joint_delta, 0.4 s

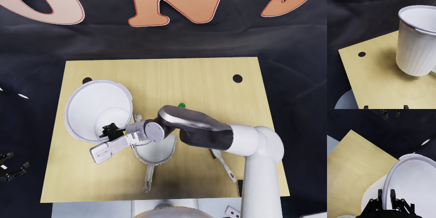R joints 80 17 -68 -104 31 40 44, 321 204 337, 1 79 -61, 83 33 45, 16. L joints 74 50 -83 -96 -47 20 -73, 261 531 285, 71 -42 -57, -50 -86 1, 69. Camera 187 4 982, 35 -1 -94, -3 -100 0

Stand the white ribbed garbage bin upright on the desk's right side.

R574614398468644506312484
